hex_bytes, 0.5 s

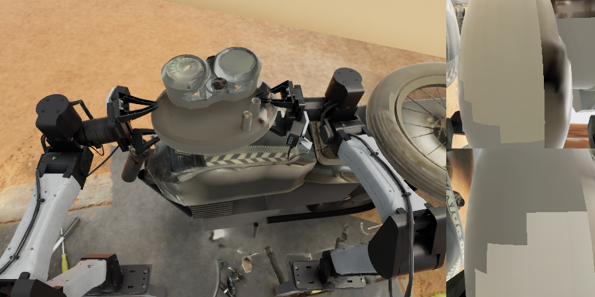R 91 499 402, -100 1 -2, -1 -100 3, 76. L -141 489 361, 97 0 24, 0 -100 2, 98. Camera 632, 1 86 51, 100 -1 0

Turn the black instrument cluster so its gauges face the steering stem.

800800800800800800A477FA7F48AC7E3745811000
